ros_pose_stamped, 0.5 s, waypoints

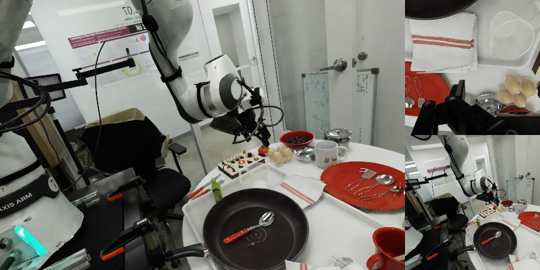R 631 96 214, 29 5 -96, -11 99 2, 88. Camera 259 -473 548, 28 90 -34, 89 -38 -27
pose: {position: {x: 0.6315, y: 0.0961, z: 0.2136}, orientation: {x: -0.052, y: 0.988, z: 0.019, w: 0.145}}
gripper: {position: 0.0875}

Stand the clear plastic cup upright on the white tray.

pose: {position: {x: 0.6164, y: 0.0910, z: 0.2194}, orientation: {x: -0.055, y: 0.990, z: 0.009, w: 0.130}}
gripper: {position: 0.0877}
